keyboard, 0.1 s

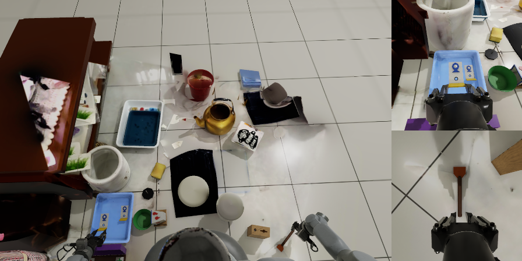R 570 1496 149, 0 100 0, -71 0 71, 24. L -508 1381 145, -2 82 57, 100 0 4, 43. Camera 1542, 0 88 48, 100 0 0

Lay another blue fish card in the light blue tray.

L> d1 f13 w9 x9
